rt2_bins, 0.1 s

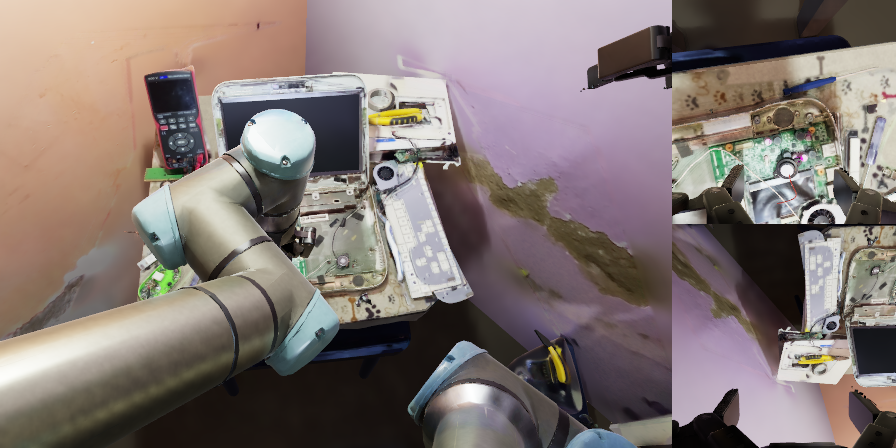R 377 -368 424, 47 4 -88, -1 100 4, 88. L 373 27 63, 3 11 -99, 19 97 12, 72. Camera 71 6 767, 44 -13 -89, -14 -99 8

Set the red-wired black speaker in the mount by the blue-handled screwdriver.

0 128 128 128 128 128 128 0 129 128 124 130 138 125 154
